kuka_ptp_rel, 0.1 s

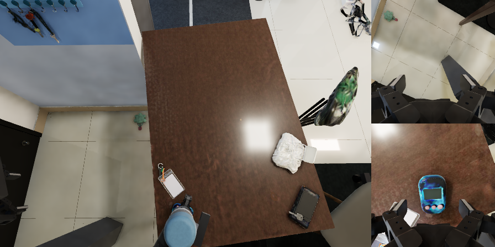R joints -190 -87 134 -137 -90 80, 403 -185 66, -1 0 -100, -100 0 1, 82. L joints -203 -116 117 -90 -91 18, 328 254 307, -2 -1 -100, -66 -75 2, 85. Camera 508 -160 846, 29 11 -95, 35 -94 0

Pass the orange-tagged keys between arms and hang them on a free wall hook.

R: PTP_REL {A1 2.99, A2 2.63, A3 -3.28, A4 0.56, A5 -0.06, A6 11.15}
R: GRIP(82.4)
